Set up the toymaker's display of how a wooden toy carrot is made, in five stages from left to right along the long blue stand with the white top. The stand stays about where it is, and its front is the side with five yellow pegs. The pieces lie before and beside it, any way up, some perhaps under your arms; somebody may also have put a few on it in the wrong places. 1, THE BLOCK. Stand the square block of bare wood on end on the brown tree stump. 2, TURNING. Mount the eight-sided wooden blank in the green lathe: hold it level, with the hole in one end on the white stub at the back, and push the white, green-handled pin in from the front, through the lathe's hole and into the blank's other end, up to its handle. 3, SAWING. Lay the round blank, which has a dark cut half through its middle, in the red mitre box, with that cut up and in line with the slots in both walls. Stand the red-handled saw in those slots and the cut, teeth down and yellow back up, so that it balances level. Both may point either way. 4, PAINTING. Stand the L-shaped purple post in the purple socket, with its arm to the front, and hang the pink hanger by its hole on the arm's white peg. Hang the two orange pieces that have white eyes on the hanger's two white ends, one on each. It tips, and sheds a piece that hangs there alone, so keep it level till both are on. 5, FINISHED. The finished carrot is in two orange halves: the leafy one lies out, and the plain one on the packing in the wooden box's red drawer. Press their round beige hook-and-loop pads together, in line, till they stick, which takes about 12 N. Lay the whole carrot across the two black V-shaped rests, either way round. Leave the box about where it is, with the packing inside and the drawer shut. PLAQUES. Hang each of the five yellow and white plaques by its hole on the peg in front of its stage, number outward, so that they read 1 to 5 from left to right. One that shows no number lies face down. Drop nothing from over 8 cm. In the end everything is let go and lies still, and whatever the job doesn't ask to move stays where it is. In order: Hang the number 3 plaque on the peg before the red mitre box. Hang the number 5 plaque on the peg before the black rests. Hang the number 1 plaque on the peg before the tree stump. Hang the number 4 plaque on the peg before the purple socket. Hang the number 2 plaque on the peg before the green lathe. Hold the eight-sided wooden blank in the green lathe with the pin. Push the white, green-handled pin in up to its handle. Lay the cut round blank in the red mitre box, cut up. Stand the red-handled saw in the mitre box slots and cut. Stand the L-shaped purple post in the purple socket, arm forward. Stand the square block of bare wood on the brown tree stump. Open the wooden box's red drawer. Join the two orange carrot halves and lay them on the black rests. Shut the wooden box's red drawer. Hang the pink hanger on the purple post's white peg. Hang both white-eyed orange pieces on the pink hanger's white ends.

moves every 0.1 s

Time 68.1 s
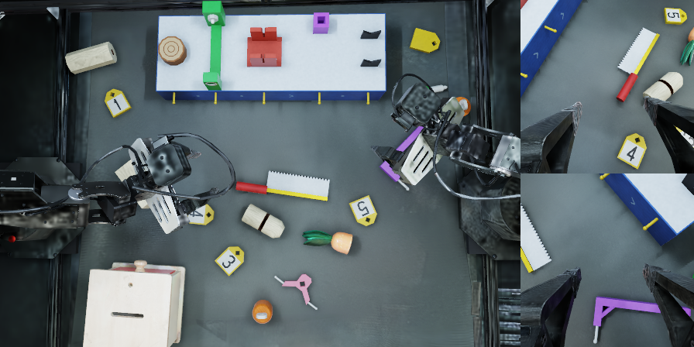C585 R544691282444578527559514580061 L469681263565571527544493411062

L501502497499499502500
L502504495497498505500
L506507486493496511500
L511508477490495515500
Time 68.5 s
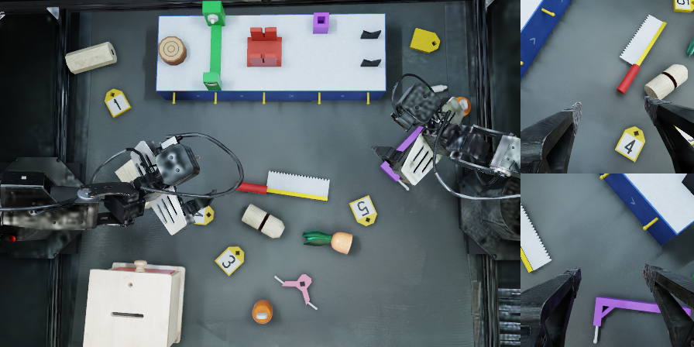C585 R544691282444578527559514580061 L469685261556579526549493413062

L513513465485494522500
L513517456481493526500
L513518451479491529500
L514518449478491529500
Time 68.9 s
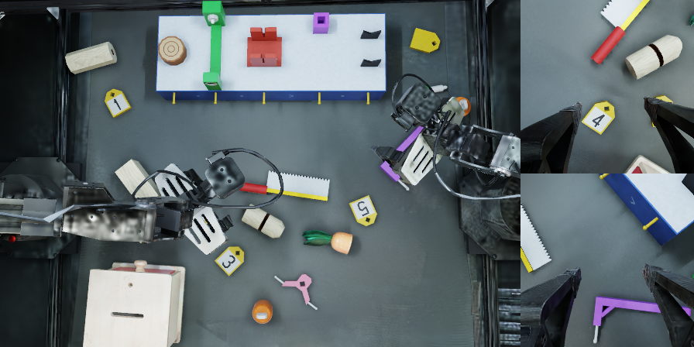C585 R544691282444578527559514580061 L471694248524597510560494420062

L514516449478492529500
L514516449478492529500
L513513453481492527500
L512511459483493524500
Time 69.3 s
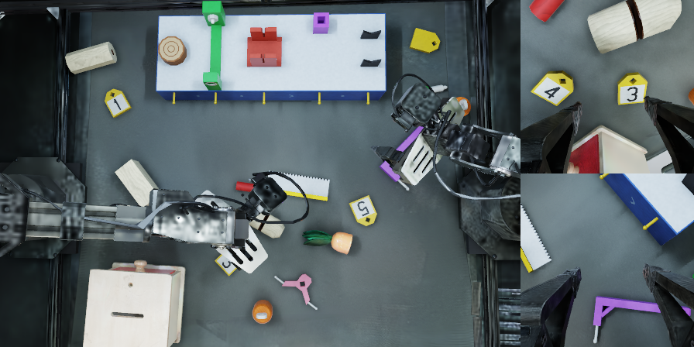C585 R544691282444578527559514580061 L474703232487598487569499428062

L511505470487495516500
L509500478490497510500
L508495488495498504500
L507492494
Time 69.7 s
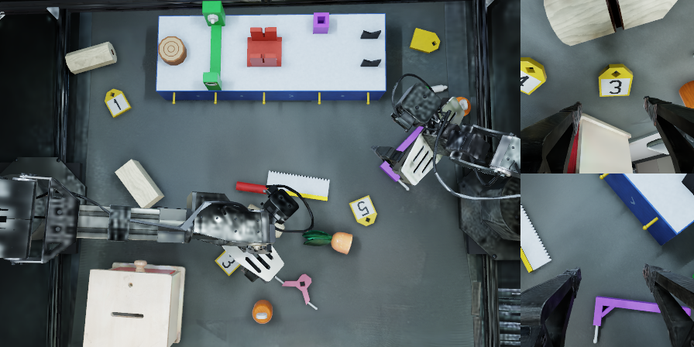C585 R544691282444578527559514580061 L475706225474594477571502430062

L507491497
L506491499
L505492499
L506491498499499497500
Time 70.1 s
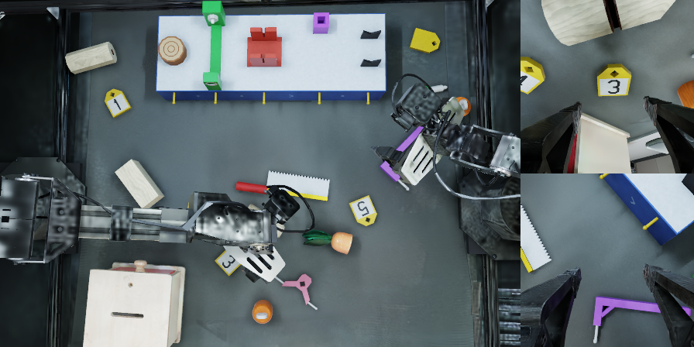C585 R544691282444579527559514580061 L475706224474594476571502430062

L505492499
L504493500
L503494501
L501496501
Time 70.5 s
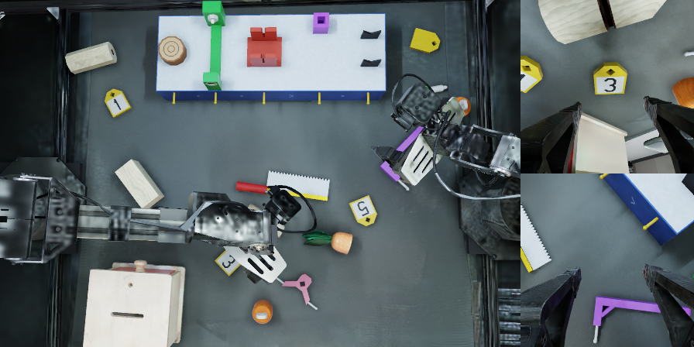C585 R544691282444579527559514580061 L476704224475594476572501430062

L500497499
hold
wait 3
L497504500500501501500
L494508499
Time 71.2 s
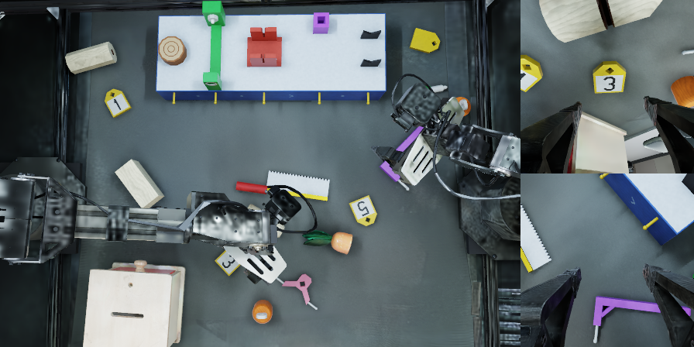C585 R544691282444579527559514580061 L476704224476594475572500430062

L492516498500502502500
L490522496500503502500
L490527494500503503500
L487531493501503503500
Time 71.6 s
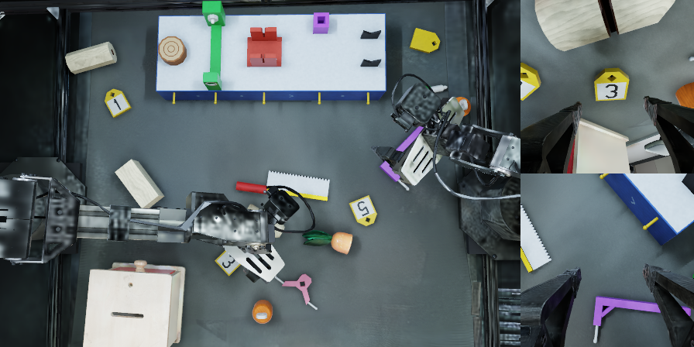C585 R544691282444579527559514580061 L475708224477594476572500430062

L487530492501503503500
L487526492500503503500
L489521494500502504500
L489518497500502504500
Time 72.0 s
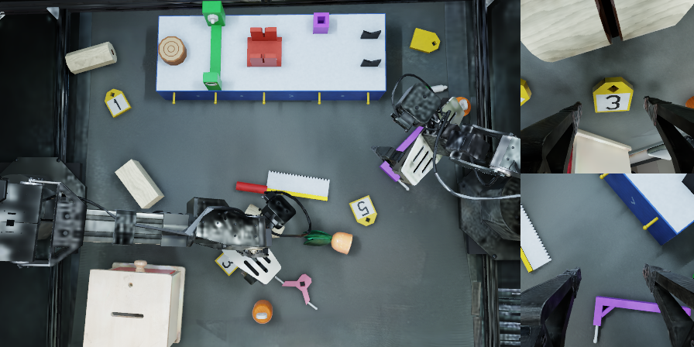C585 R544691282444579527559514580061 L474713222476594476571500430062

L493512497500502503500
L497508496500502501500
L497507496
L496508496
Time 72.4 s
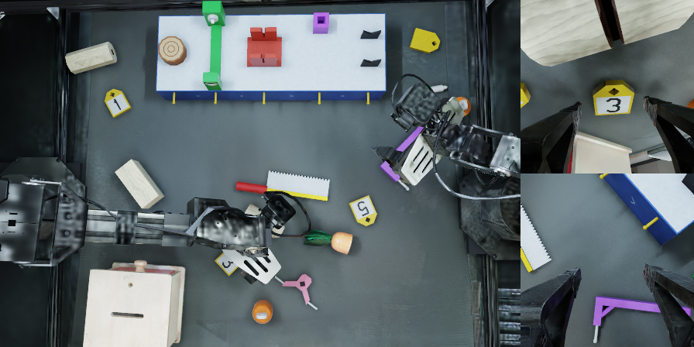C585 R544691282445579527559514580061 L474714222476594476571500430062

L496507496
L496507497500502502500
L495507497500502502500
L495507497
L496506497
L497505499
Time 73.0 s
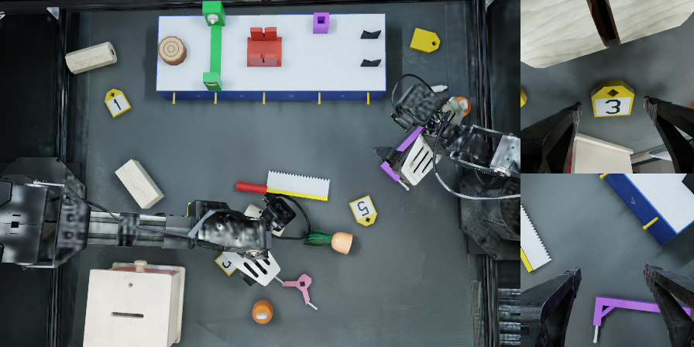C585 R544691282445579527559514580061 L473716221475594476570500428062

L498502500
hold
hold
hold
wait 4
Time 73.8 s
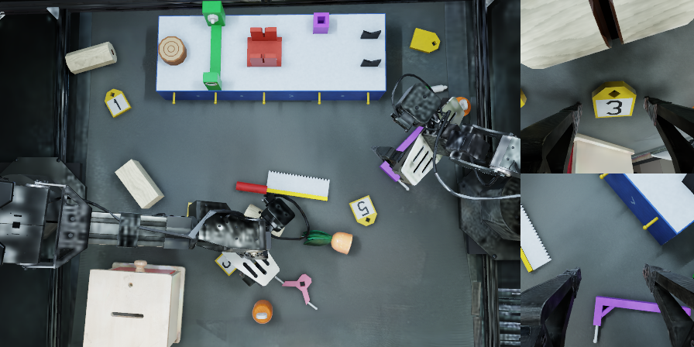C585 R544691282445579527559514580061 L473716221475594476570501428062

L500501500500500501469
L500500500500500500469
L501500501500500500481
L501500502501500500491
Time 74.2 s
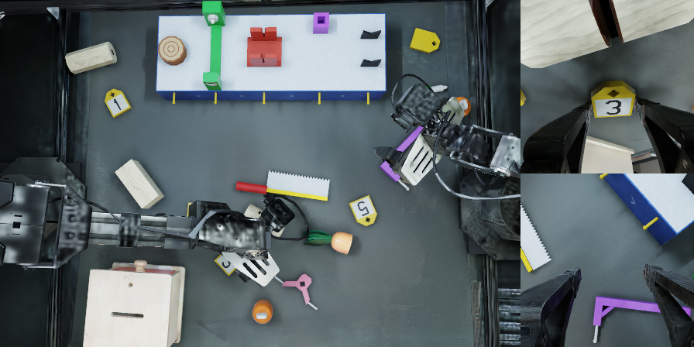C585 R544691282445579527559514580061 L473716221474594476570501428042

L501500501501500500491
L501500501501500500491
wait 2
L502492500500500499490
L503485500500500498490
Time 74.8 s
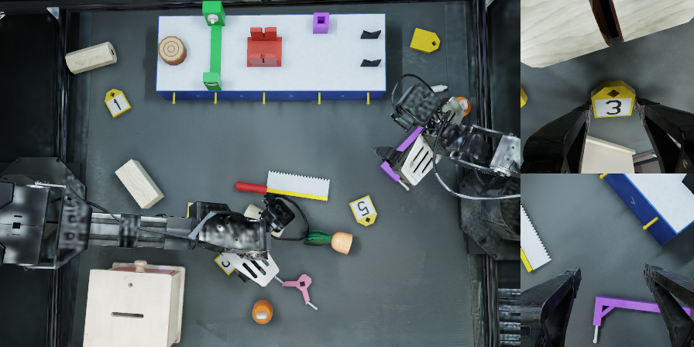C585 R544691282445579527559514580061 L472716221474594477569502428042

L504475499
L504466498499500497490
L505467497499499497490
L504472497499499497490
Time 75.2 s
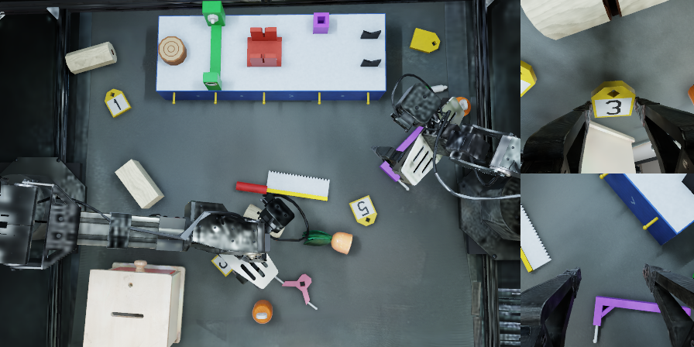C585 R544691282445579527559514580061 L472709222473594477569502428042

L503484497499500498490
L502494498
L502495498
L503495497
L502495497
L502495497
L502495497
L502495497
L501495497
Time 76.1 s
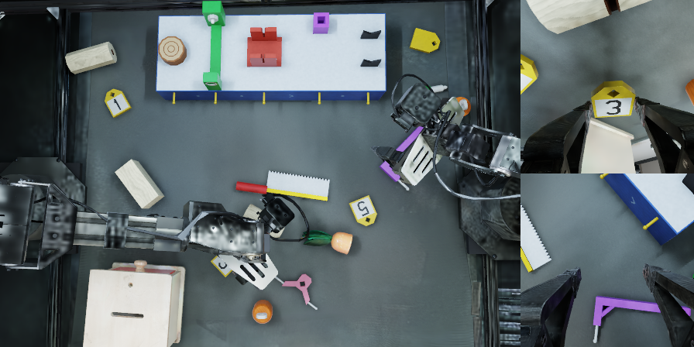C585 R544691282445579527559514580061 L472708221474594477569502428042

L501495497
L501496499
hold
hold
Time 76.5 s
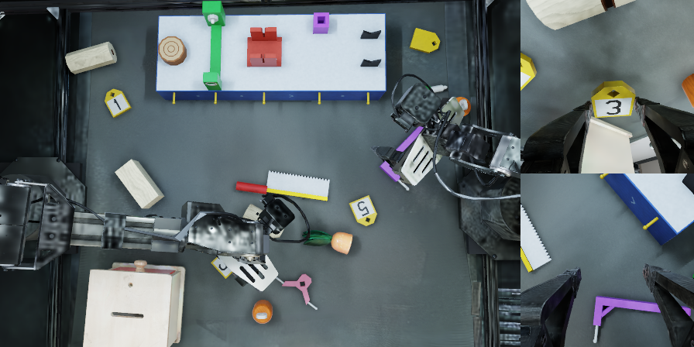C585 R544691282445579527559514580061 L472707221475594477569501428042

hold
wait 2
L500496506504498499490
L500492512507497498490
L503488527515494494490
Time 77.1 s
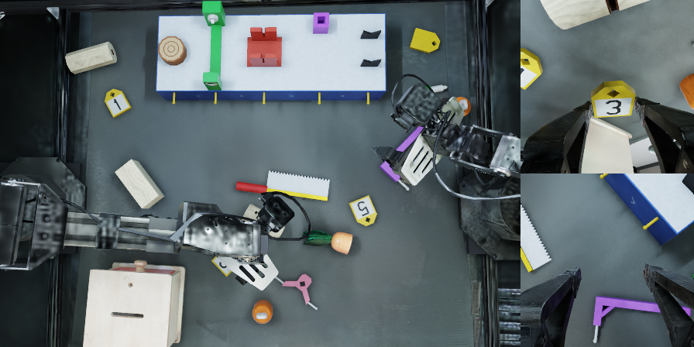C585 R544691282445579527559514580061 L473705224478596481571503430042

L506486539522491492490
L511487550529488489490
L515488557533487487490
L516491560535487485490
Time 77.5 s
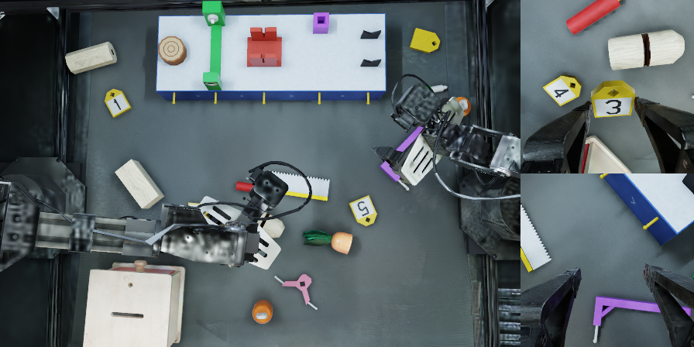C585 R544691282445579527559514580061 L478699241492599512583513445042

L516494561536487485490
L515498562536487485490
L516501562536487486490
L516507562536487487490
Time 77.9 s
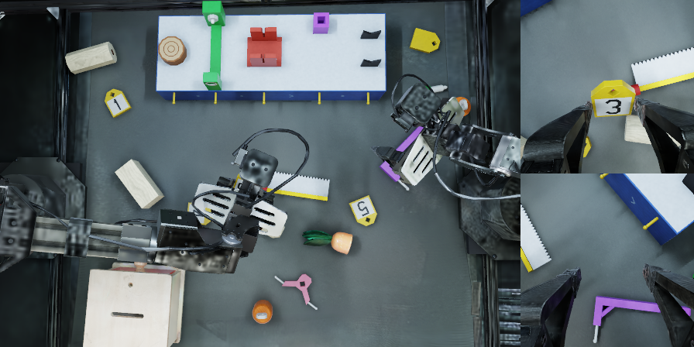C585 R544691282445579527559514580061 L484695262504586551594514469042

L514514562537487488490
L514519561537487488490
L514521561537488488490
L511522557533490490490
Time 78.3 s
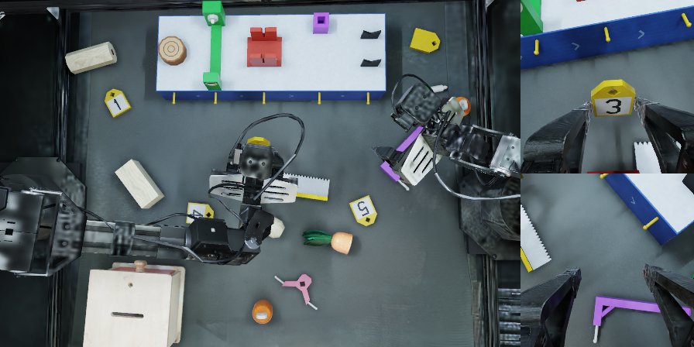C585 R544691282445579527559514580061 L489700281505557582599505490042

L511519555529491491490
L508514543520494494490
L506510534513496496490
L503506521507498499490
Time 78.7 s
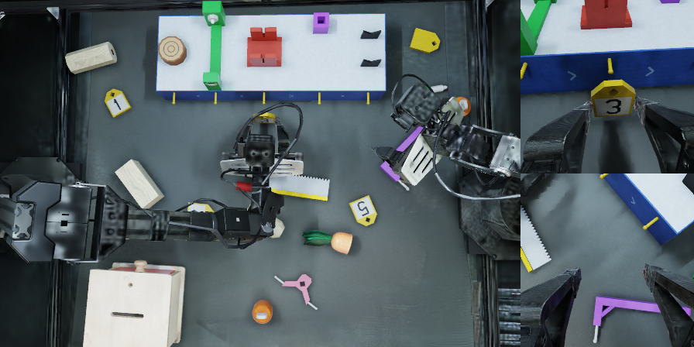C585 R544691282445579527559514580061 L491704294502539592600499498042

L502503513504499500490
L500502508503500501490
L500502506
L500503505
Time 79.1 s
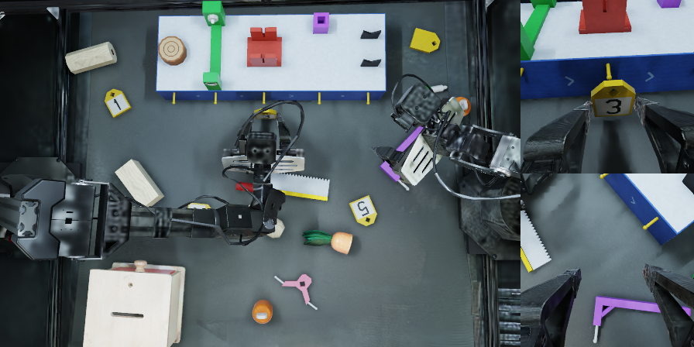C585 R544691282445579527559514580061 L491704295502538593600498498042

L499503506
L499503506
L499502505
L499501503
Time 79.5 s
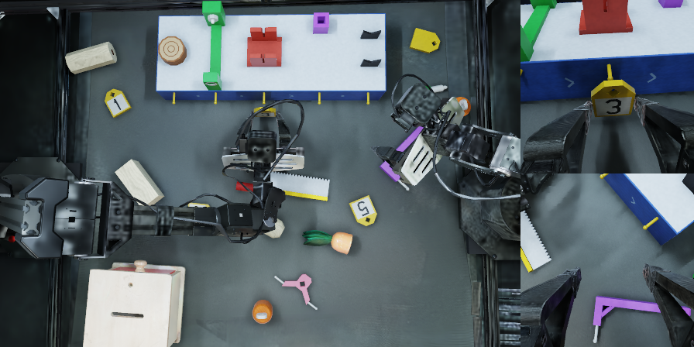C585 R544691282445579527559514580061 L491704296502536593600499498042

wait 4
L499500501
L499501502
L499500503500499500490
L499500504
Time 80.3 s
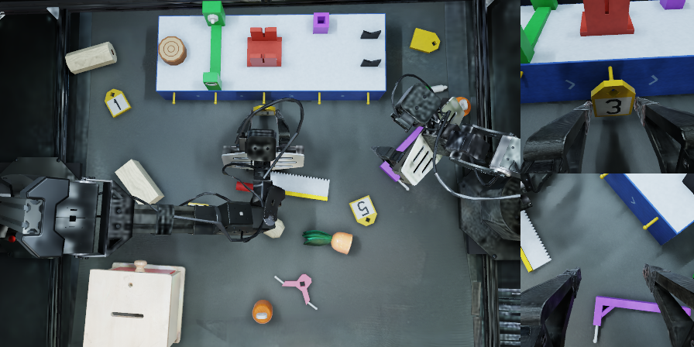C585 R544691282445579527559514580061 L491704297501536593600499499042

L500500504
L500500504
L501500503
L501500503
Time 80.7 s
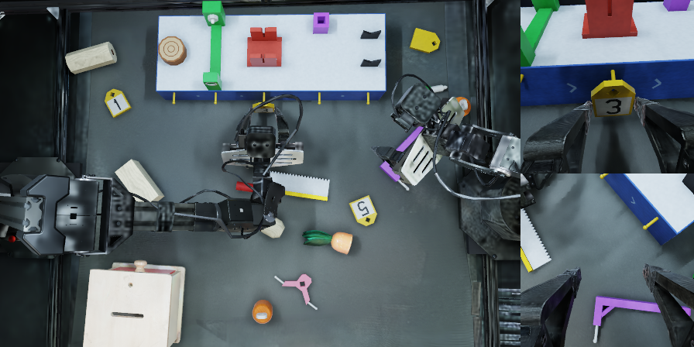C585 R544691282445579527559514580061 L490704298501536593600499500042

L502500503
L501500503
L501500503
L501499505
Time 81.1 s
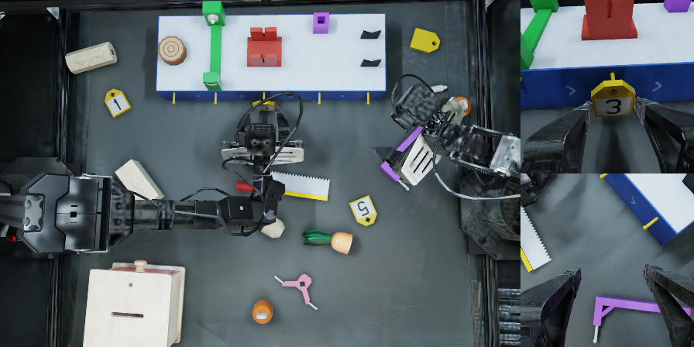C585 R544691282445579527559514580061 L490704299501536593600499500042

L501500505
L501500505
L501501504
L501501503
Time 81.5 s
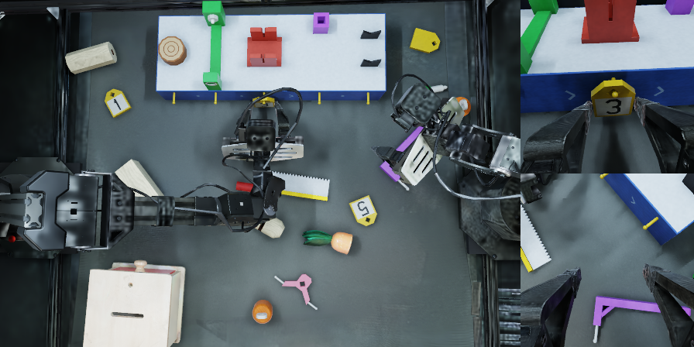C585 R544691282445579527559514580061 L490704301501536593600499500042

L501501502
hold
hold
hold
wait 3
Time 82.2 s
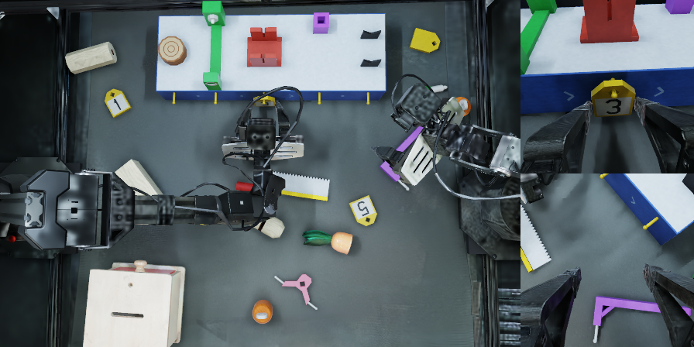C585 R544691282445579527559514580061 L491705302501536593600499499042

hold
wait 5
R500501498501497499494 L500500500499500500521
R500501496502493498494 L500500500499500500521
R499503492505485495500 L500500500500500500515
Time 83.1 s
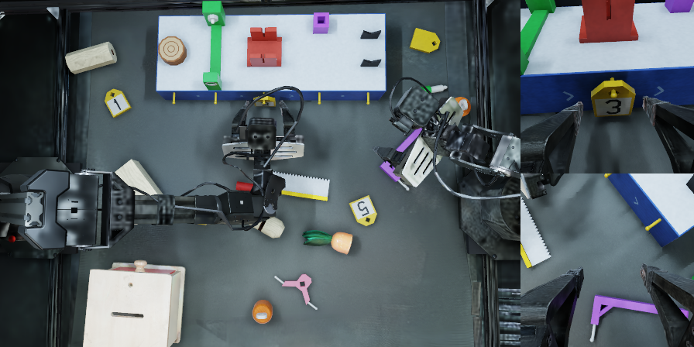C585 R544691281444579526553510584056 L491705302501536593600499499060

R499504488506479493500
R498505484508473490500 L500498498
R497505481509469489500 L500497496
R495504480510466489500 L501494489
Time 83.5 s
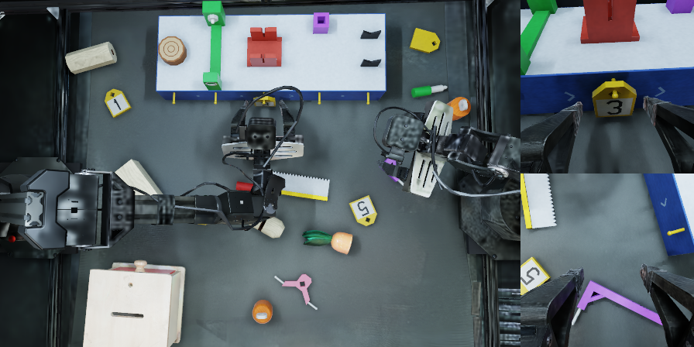C585 R544693275447584516521494598056 L490705302500536593600500500061

R494503480510465490500 L501492481
R493502480510465490500 L501489473
R494503479510466489500 L503486468
R494502480510466489500 L503485472
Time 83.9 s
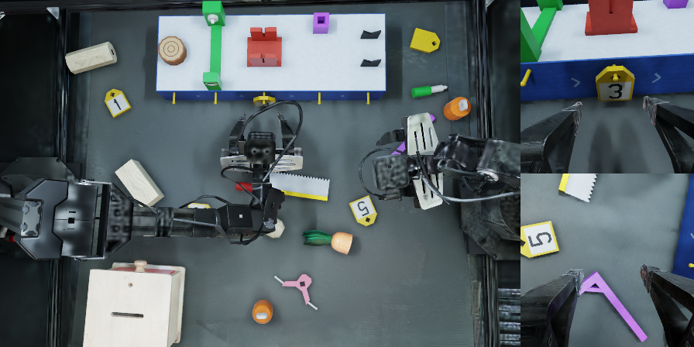C585 R543695268454589506476481595056 L490703294500536593600501500061

R494503479510465489500 L502487479
R495503481510465489500 L502489488
R495503481511465489500 L502492494
R495503481511465489500 L503493496
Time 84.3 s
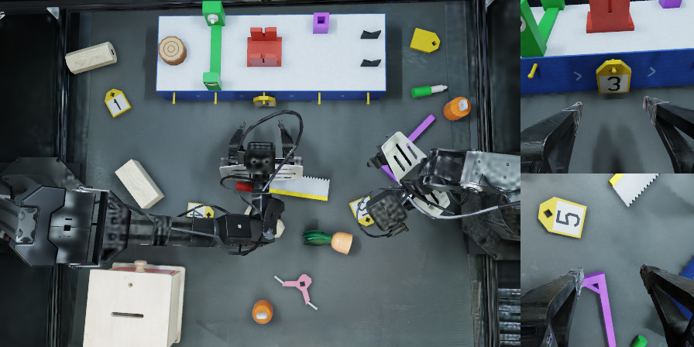C585 R542697261466594501435476572056 L490702291500536593600501500061

R496503480511464489500 L503492496
R496504480511464489500 L503493496
R496503481511465489500 L502493496
R495503481511465489500 L503495496
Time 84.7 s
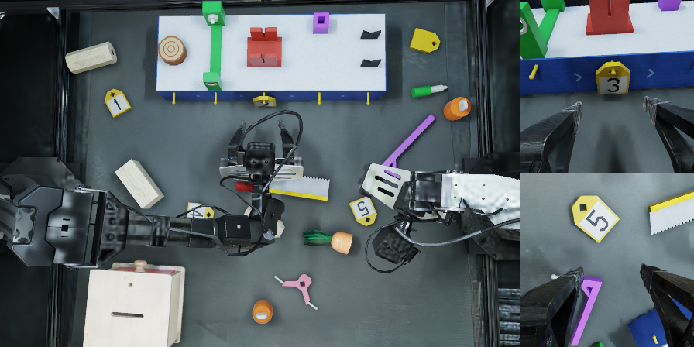C585 R541699254479598502408479534056 L490701291500536593600500500061

R496503481512464488500 L502496497
R496504481512464488500 L501499498
R496504481512464488500
R496502483510468490500
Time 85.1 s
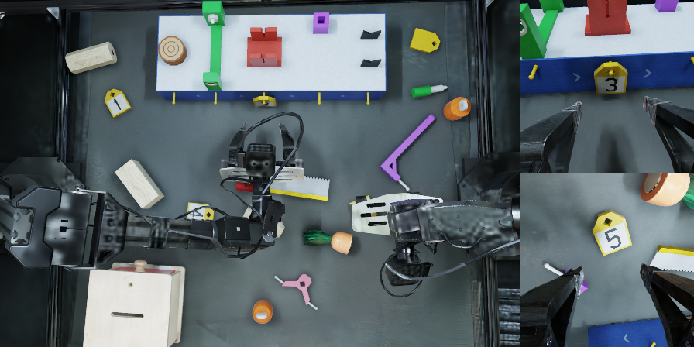C585 R540701247490599510401491489056 L490700290501536593600499499061

R497502484510470490500
R497501489507479493500
R497500492505485495500
R498499496503492498500
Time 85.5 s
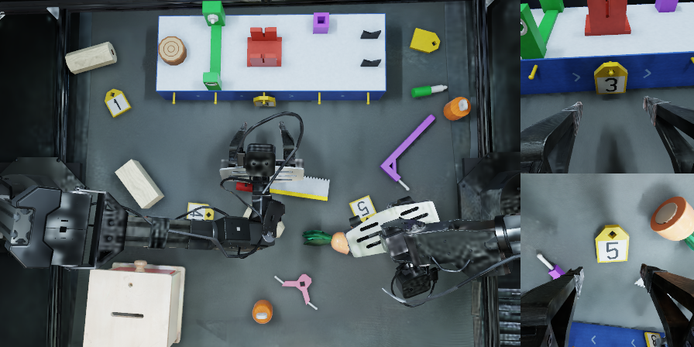C585 R540702243495599516407501464056 L490700290501536593600499499061

R498498498501496499500
R499498499
R498498499
hold
